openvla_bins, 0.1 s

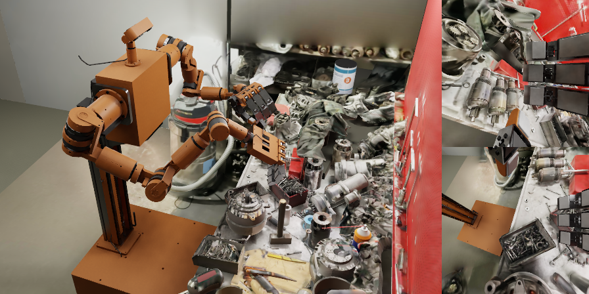R 125 27 1864, -64 27 72, -33 -94 6, 101, tips -130 -36 144, -206 -149 121, -185 -182 118, -159 -208 105. L 174 -119 2140, 41 82 40, 80 -11 -59, 22, tips -133 67 122, -119 91 119, -95 117 119, -72 141 108. Camera 1281, 0 -83 -56

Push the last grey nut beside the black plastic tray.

130 133 121 130 135 136 224 128 128 128 128 128 128 128 128 128 128 128 128 128 128 128 128 128 128 45 128 128 128 128 128 128 128 128 128 128 128 128
